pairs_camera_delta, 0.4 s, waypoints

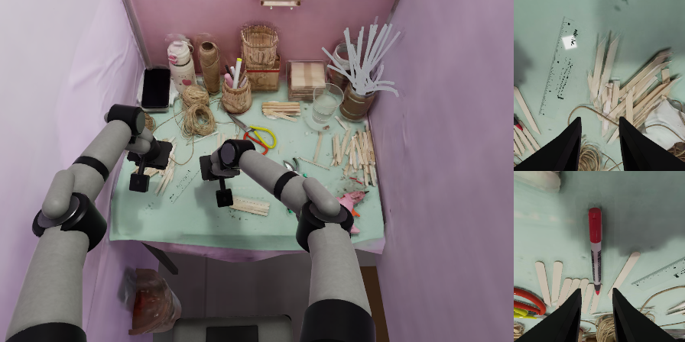R -106 -4 1051, -7 12 99, -98 15 -9, 26. L -271 -17 997, 1 37 93, -99 -15 7, 31. Camera 994, 2 -45 -89

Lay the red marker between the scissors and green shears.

R: position x=-2 y=+3 z=+11 rotation rx=+0.0 ry=-0.4 rz=-0.4 grip=+1 | L: position x=-1 y=-1 z=+0 rotation rx=+0.0 ry=-0.1 rz=-0.1 grip=-1
